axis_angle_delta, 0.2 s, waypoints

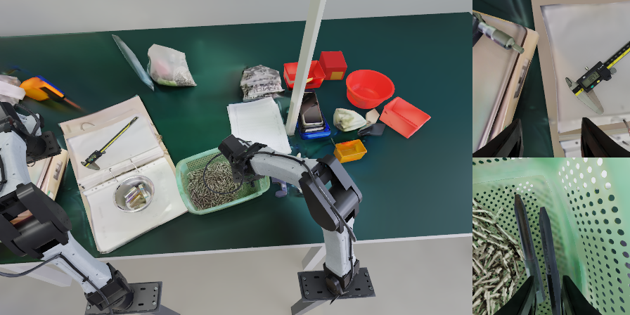R 363 -83 54, 41 -8 -91, 7 -99 12, 21. L 399 535 203, 47 17 -87, 34 -94 -1, 45. Camera -134 -27 882, 57 -2 -82, -6 -100 -2

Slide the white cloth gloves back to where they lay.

right position: 0.4 -0.7 8.3; rotation: 0.75 -0.62 0.24 4.6; gripper: 2.7
left position: 0.0 0.0 0.0; rotation: -0.80 0.59 -0.13 0.1; gripper: 4.6
